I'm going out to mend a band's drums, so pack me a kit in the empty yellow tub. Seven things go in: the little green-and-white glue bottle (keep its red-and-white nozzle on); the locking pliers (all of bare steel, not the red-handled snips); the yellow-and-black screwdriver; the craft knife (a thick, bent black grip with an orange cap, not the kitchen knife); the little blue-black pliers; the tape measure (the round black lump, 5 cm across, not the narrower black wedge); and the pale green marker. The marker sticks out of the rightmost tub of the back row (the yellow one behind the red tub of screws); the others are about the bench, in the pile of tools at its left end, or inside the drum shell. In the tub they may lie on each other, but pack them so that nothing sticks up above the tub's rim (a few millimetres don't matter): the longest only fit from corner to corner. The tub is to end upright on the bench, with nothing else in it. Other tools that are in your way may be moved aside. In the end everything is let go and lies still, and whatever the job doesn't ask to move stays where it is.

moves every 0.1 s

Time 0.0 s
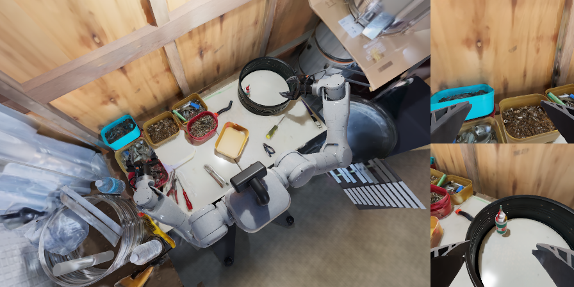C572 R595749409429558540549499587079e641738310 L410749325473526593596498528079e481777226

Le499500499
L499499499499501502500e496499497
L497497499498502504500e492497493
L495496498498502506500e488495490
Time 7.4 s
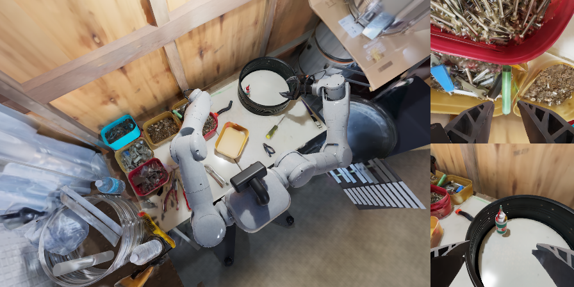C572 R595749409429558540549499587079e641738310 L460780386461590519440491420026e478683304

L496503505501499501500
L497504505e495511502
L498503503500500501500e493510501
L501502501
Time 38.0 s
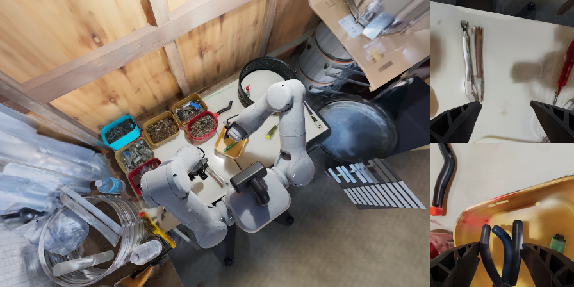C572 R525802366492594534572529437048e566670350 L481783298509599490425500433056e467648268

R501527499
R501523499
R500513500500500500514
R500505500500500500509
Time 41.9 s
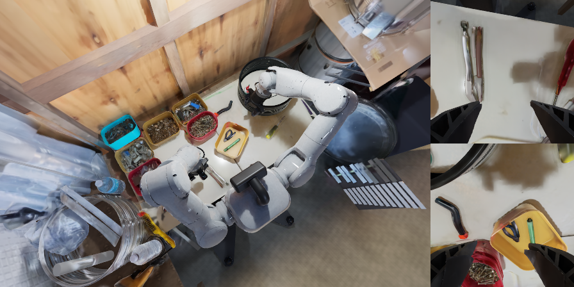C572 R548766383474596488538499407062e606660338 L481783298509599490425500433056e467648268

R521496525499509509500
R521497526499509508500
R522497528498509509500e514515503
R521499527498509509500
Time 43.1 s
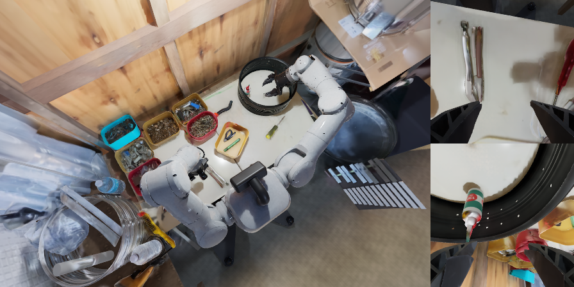C572 R572765417435576498503500400062e619685346 L481783298509599490425500433056e467648268

R516515532500506506500
R512513519500504502500
R505518515499503501500
R497517518500503503500
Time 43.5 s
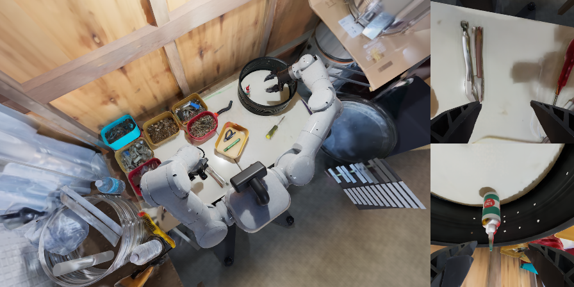C572 R575770426430572502497500400062e614694352 L481783298509599490425500433056e467648268

R500523516500503502500
R500519513499503502500
R501513507
R497511502
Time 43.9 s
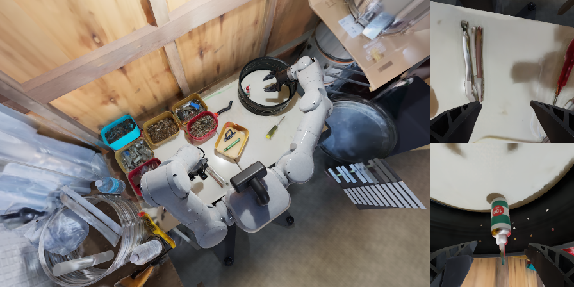C572 R575776430429570504493499400062e609702355 L481783298509599490425500433056e467648268

R494508502
R493508502
R494507501
R495505501
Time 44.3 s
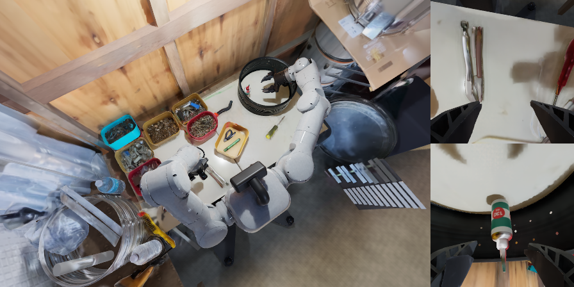C572 R573778430429570504493499400062e608704356 L481783298509599490425500433056e467648268

R495505500
R495505501
R495504501
R495504501
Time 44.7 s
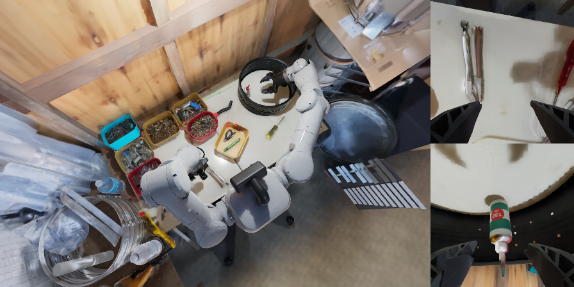C572 R571780430429570504493498400062e607704357 L481783298509599490425500433056e467648268

R497502502e494498502
R499501501e495498502
R502502499
hold
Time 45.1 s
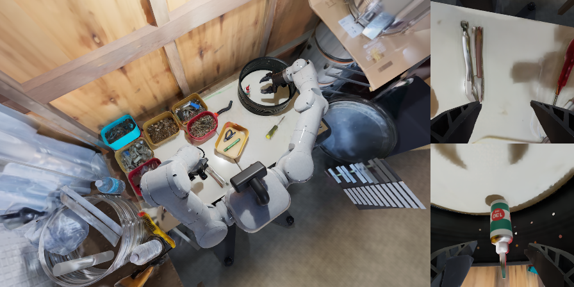C572 R571780431429570504493499400062e606704357 L481783298509599490425500433056e467648268

hold
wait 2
R491509501501502499500
R482517501501505498500
R475521497500506499500
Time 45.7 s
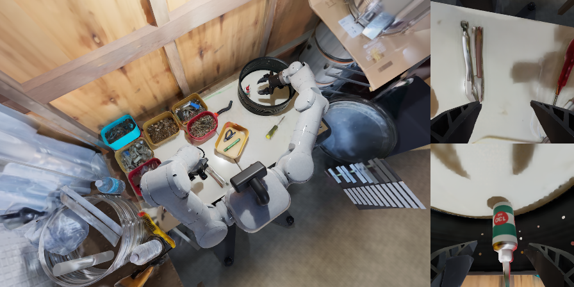C572 R566785432430571509488501401062e605702357 L481783298509599490425500433056e467648268

R473522498500506499500
R481516497499503499500
R484514498
R483519502
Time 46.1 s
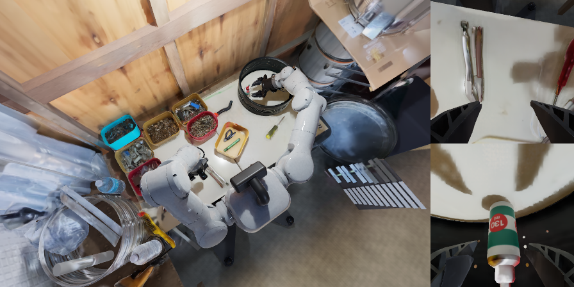C572 R558792432431572512484501401062e602702358 L481783298509599490425500433056e467648268

R484518501
R489514500
R491511502e487506504
R490511502e486507504
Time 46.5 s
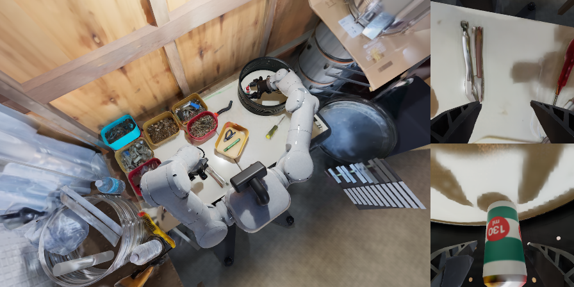C572 R553797433431571512483501401062e597706360 L481783298509599490425500433056e467648268

R496509499500499498460
R499504498500500499460
R500500500500500500460
R500500500500500500464
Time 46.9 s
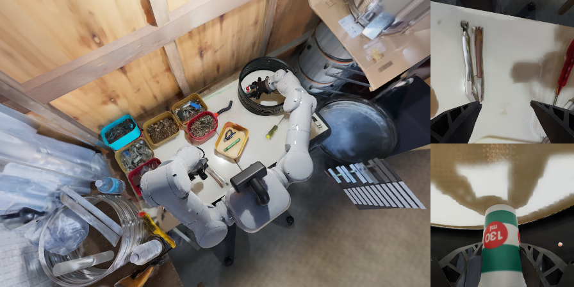C572 R552799432432572512484501401035e595707360 L481783298509599490425500433056e467648268

R500500500500500500466
R500500500500500500466
R500500500500500500466
R502490500
R504480500
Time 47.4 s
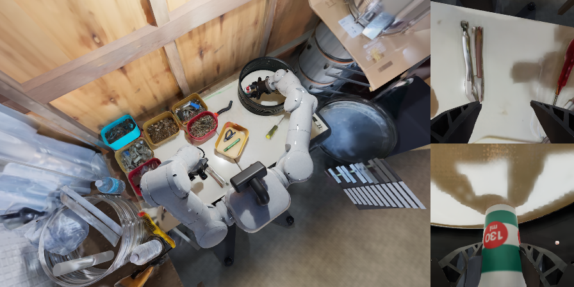C572 R552798432432573511484500401035e596706360 L481783298509599490425500433056e467648268

R507467502500503501490
R508461501500506501490
R508458500501512500490
R506458499501516500490
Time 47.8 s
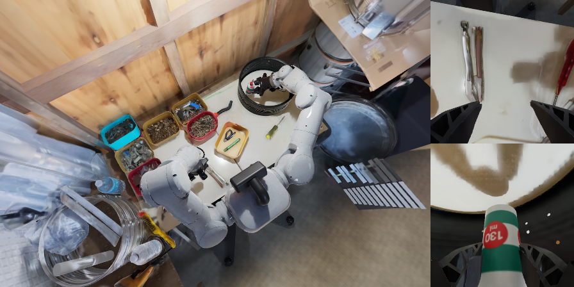C572 R557784432436574520471500404035e604690355 L481783298509599490425500433056e467648268

R504455494500518500490
R503454491500518500490
R500452487500517500490e514453468
R500452486499518499490e507454467
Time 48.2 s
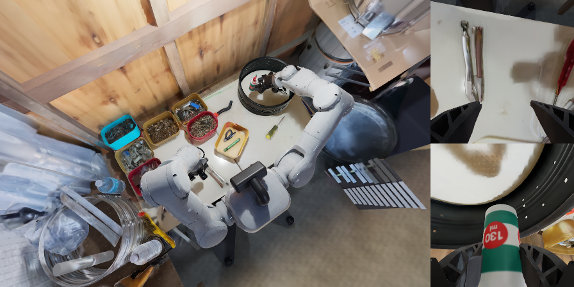C572 R559767428445576536445500416035e611672344 L481783298509599490425500433056e467648268

R499459487500514498490
R498467489500510498490
R499482494500505499490
R499492500
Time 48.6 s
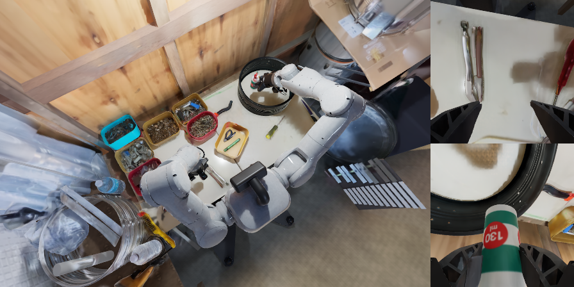C572 R558757424452577541436501424035e612661336 L481783298509599490425500433056e467648268

hold
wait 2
R497499494499505500490
R493499487498510499490
R487499477496514498490
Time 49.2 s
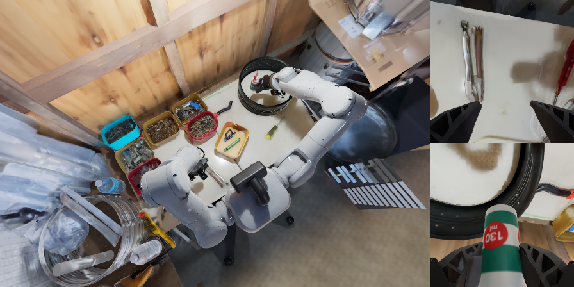C572 R558758421458579545427500432035e611659334 L481783298509599490425500433056e467648268

R484498473496516498490
R481497470496515497490
R482498470495516497490
R482499470496516497490
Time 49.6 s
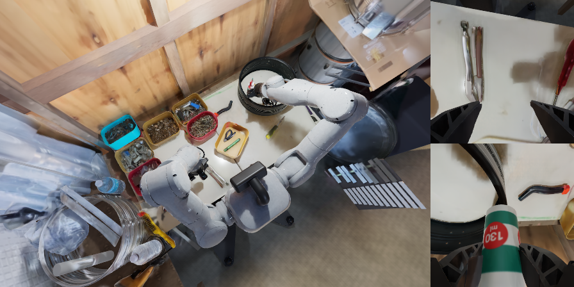C572 R552757410474583549411499455035e606653330 L481783298509599490425500433056e467648268

R483500471496516497490
R483502471495515498490
R484504471494515498490
R485506470492514498490
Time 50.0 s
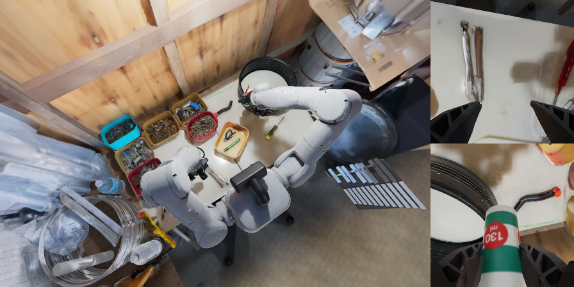C572 R546758398489588546402498479035e599649329 L481783298509599490425500433056e467648268

R485507471490513499490
R487509472489513500490
R487510473489514501490
R488510473489514500490
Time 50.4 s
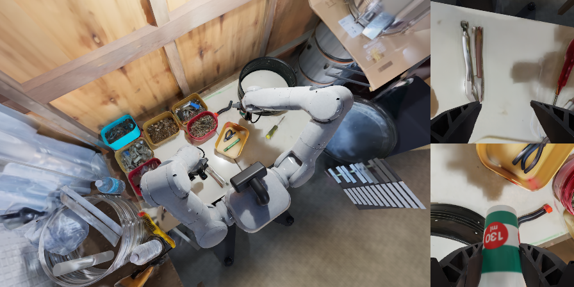C572 R542762387496594534400496499035e593649330 L481783298509599490425500433056e467648268

R488510473490513500490
R488511473490514500490
R489512472489514500490
R490512473489514501490
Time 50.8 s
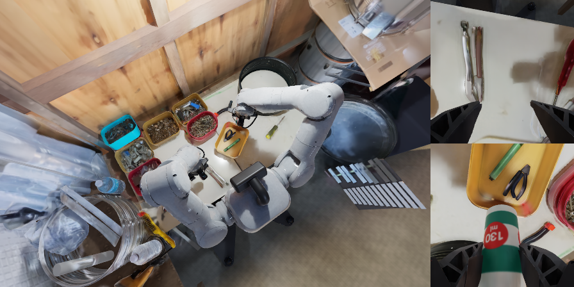C572 R537767373502599516403498525035e587650334 L481783298509599490425500433056e467648268

R491512472489514501490
R492511475488513501490
R494510479487512501490
R495509482486512501490
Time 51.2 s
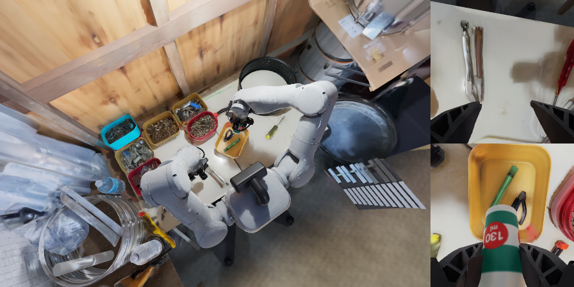C572 R535771364502600500409502541035e586653338 L481783298509599490425500433056e467648268

R495509482485512502490
R495509482485512502490
R496510482486512502490
R496510483486512502490
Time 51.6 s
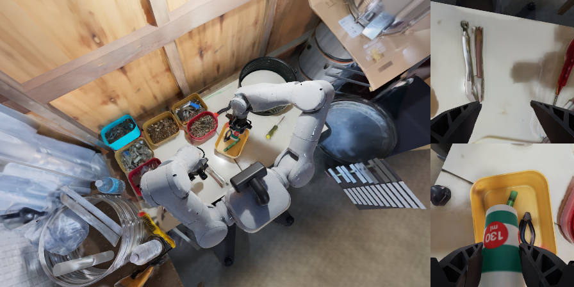C572 R533775355497597476419512558035e587659344 L481783298509599490425500433056e467648268

R497509482485512502490
R497510482485512502490
R497510482485512502490
R498511484486512501490
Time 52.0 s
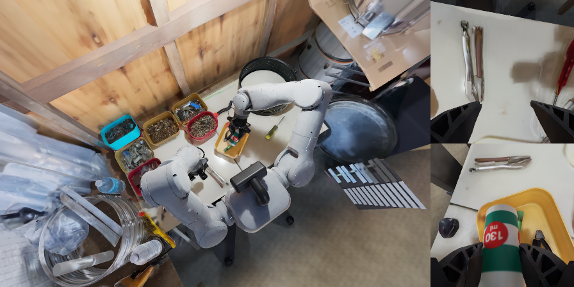C572 R532778348489591459428521567035e589665348 L481783298509599490425500433056e467648268

R498512486486512501490
R499519487489509501490
R499526488492506501490
R500532492495503500490
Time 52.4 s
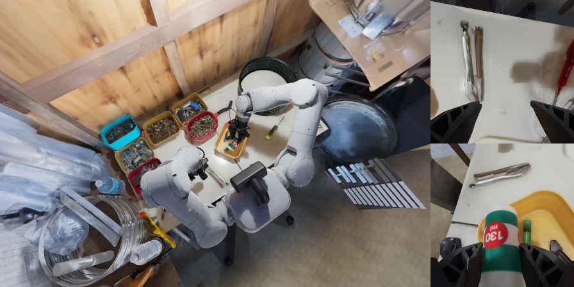C572 R531787343481583447438532571035e589674353 L481783298509599490425500433056e467648268

R500532497
R500527498
R499522499
R499518499
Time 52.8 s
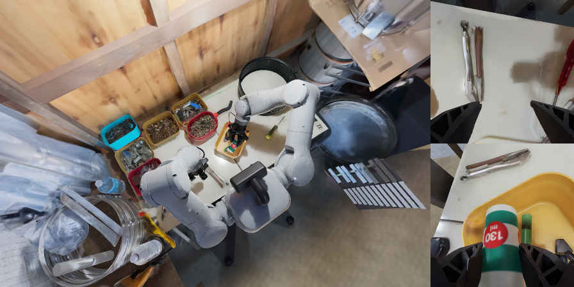C572 R531796342481582446438533571035e586680357 L481783298509599490425500433056e467648268

R499515499
R499512499
R499506500
R499505500
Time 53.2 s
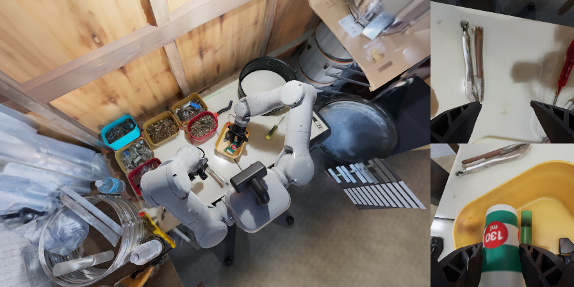C572 R531801342482582446438533571035e584684358 L481783298509599490425500433056e467648268

R498506501
R499506500
R499506500
R499506500
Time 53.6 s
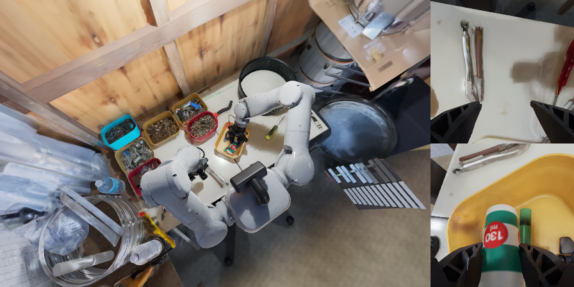C572 R531803342482582446438533571035e584685359 L481783298509599490425500433056e467648268

R499505500
R498504500
R498502500501500501516
R498501500501500501516
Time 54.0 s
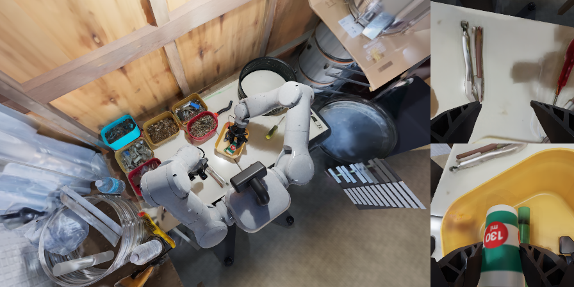C572 R531805342481582447438532572042e583686359 L481783298509599490425500433056e467648268

R499500499500500501513
hold
hold
hold
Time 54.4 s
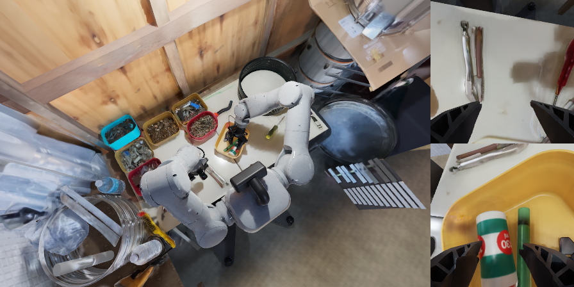C572 R531805342481582447438532572050e583686359 L481783298509599490425500433056e467648268

hold
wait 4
R501489503
R502478506
R502466509
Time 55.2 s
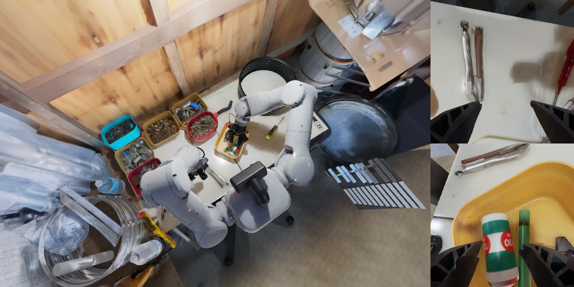C572 R531799343481582446438532571050e586682357 L481783298509599490425500433056e467648268

R502460509
R500467509508497500500
R500476509515495501500
R500478506516493501500
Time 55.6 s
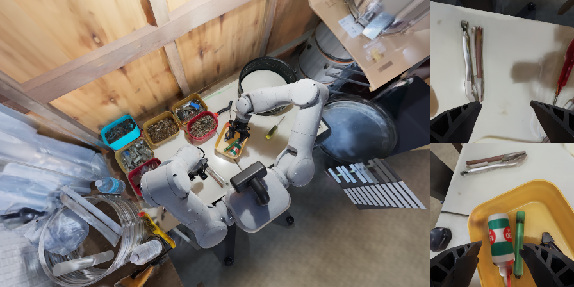C572 R532788346483587455435524572050e591673353 L481783298509599490425500433056e467648268

R500479507516493501500
R500480508517494501500
R500480507516494501500
R500483505513494500500
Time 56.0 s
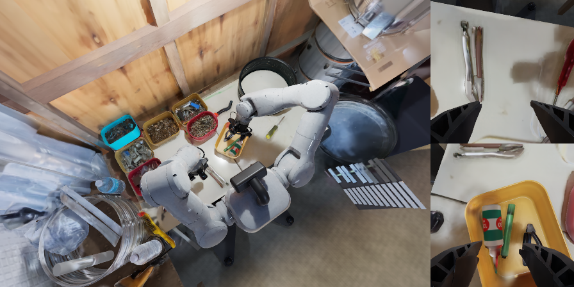C572 R532780349485596477427505569050e594663345 L481783298509599490425500433056e467648268

R500486505511496500500
R501492503506498500500
R501497501
hold
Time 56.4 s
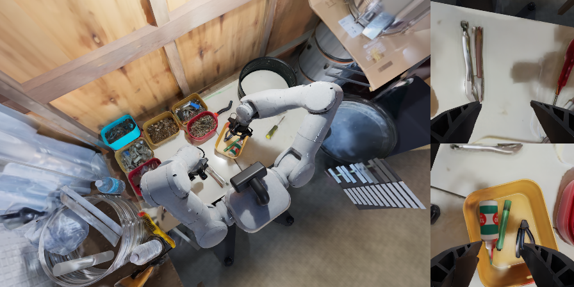C572 R532777350485597483425500567050e595659342 L481783298509599490425500433056e467648268

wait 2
R515503505501500499500
R529505509502500498500
R521503505
R521502505502501499500
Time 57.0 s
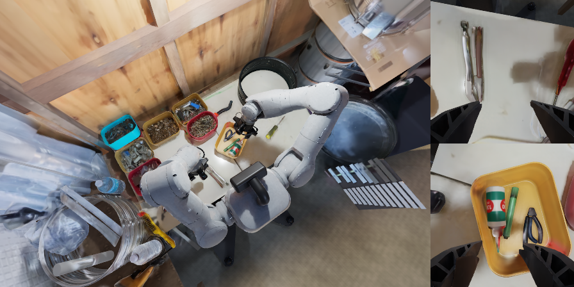C572 R539778352487598485425501567050e599659341 L481783298509599490425500433056e467648268

R529504508503500498500
R533505509502501498500
R521503506
R522503505501501499500
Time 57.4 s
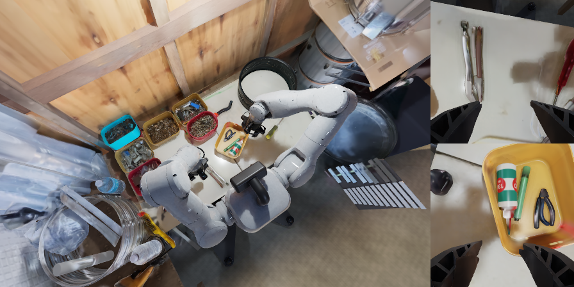C572 R551780356490599489425500567050e605659337 L481783298509599490425500433056e467648268

R530504508503500498500
R534505509503500497500
R521503505
R521503506501501499500
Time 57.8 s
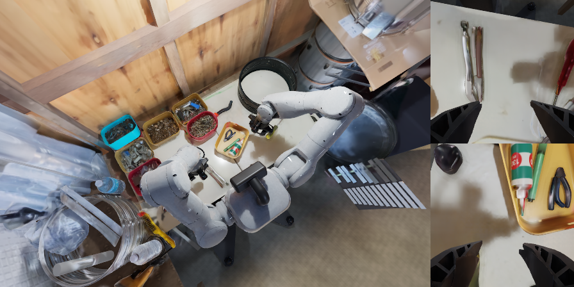C572 R563782359494599492425501566050e610658334 L481783298509599490425500433056e467648268

R529505509502500499500
R534505510503501498500
R521503507502502499500
R521503506502501499500
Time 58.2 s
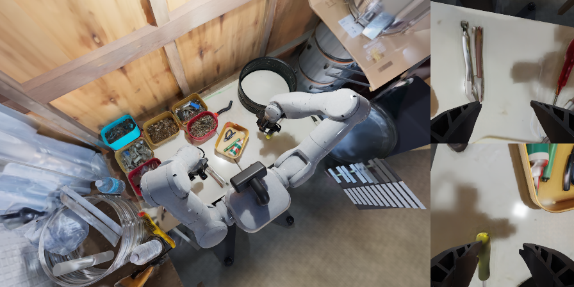C572 R574784362496600495425500566050e613658331 L481783298509599490425500433056e467648268

R526504508502500498500
R526504508502501498500
R521503508
R514501505501501499500
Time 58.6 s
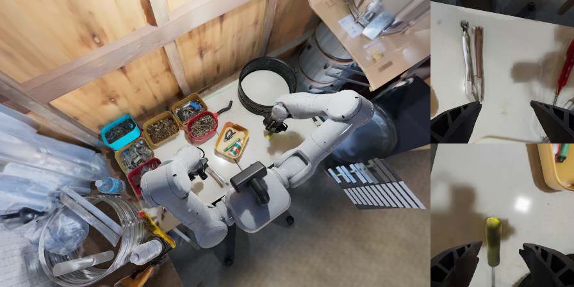C572 R583786364498600497425500566050e614657329 L481783298509599490425500433056e467648268

R511501505502500499500
R511501505
R510501503
R508501504501501499500
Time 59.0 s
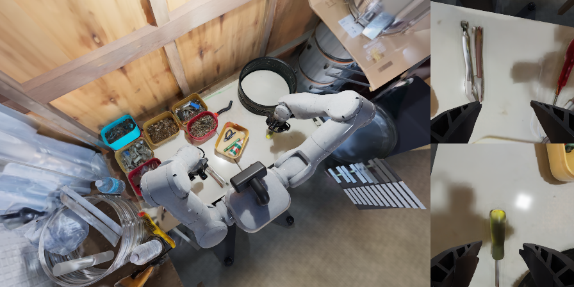C572 R587786365499600499425500566050e615657329 L481783298509599490425500433056e467648268

R506500503
R506500502
R506501503
R506501504
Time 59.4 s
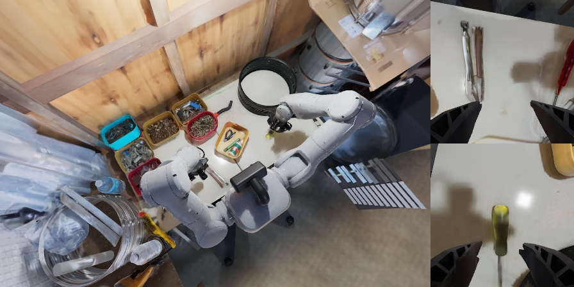C572 R589787366500600499425500566050e615657328 L481783298509599490425500433056e467648268

R506500503501500499500
R503500502
hold
hold
